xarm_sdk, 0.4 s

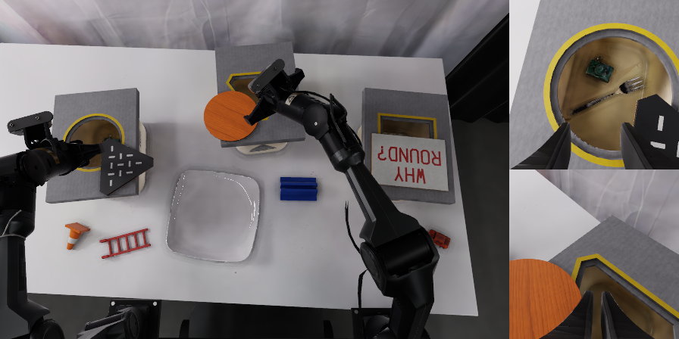R 537 18 215, 60 59 -54, 73 -68 6, 6. L 363 411 210, 44 16 -88, 32 -95 -1, 38. Camera 148 3 859, 29 2 -96, 4 -100 -1
right.set_servo_cartesian([536.8, 18.3, 214.6, 173.3, -57.2, 52.5])
right.set_gripper_position(53)
left.set_servo_cartesian([363.0, 410.7, 209.7, -179.1, -28.3, 18.2])
left.set_gripper_position(320)

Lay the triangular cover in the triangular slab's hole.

right.set_servo_cartesian([511.7, 56.7, 224.8, 149.4, -54.1, 75.4])
right.set_gripper_position(104)
left.set_servo_cartesian([385.3, 462.4, 204.1, -179.3, -28.5, 10.1])
left.set_gripper_position(558)
